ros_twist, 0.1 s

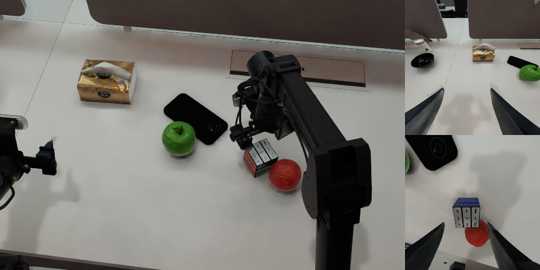R 373 -163 93, 1 2 -100, 51 -86 -1, 78. L 268 322 170, 89 1 -47, 1 -100 -1, 88. Camera -180 -91 960, 54 6 -84, 12 -99 0

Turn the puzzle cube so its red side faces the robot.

right_twist: {linear: {x: 0.003, y: 0.003, z: 0.001}, angular: {x: 0.02, y: -0.03, z: 0.00}}
right_gripper: {position: 0.077}
left_twist: {linear: {x: 0.000, y: 0.000, z: 0.000}, angular: {x: 0.00, y: 0.00, z: 0.00}}
left_gripper: {position: 0.088}
